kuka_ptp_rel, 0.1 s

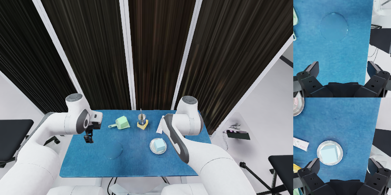R joints 1 -39 -2 -155 -1 116 39, 337 -257 295, 1 0 -100, -99 -11 -1, 85. L joints 0 -41 1 -153 0 112 44, 330 257 311, 0 -1 -100, -100 -4 0, 85. Camera -112 -38 1089, 70 -3 -71, -2 -100 3

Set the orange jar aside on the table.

R: PTP_REL {A1 0.21, A2 2.75, A3 -1.13, A4 1.15, A5 -0.36, A6 1.68, A7 -3.09}
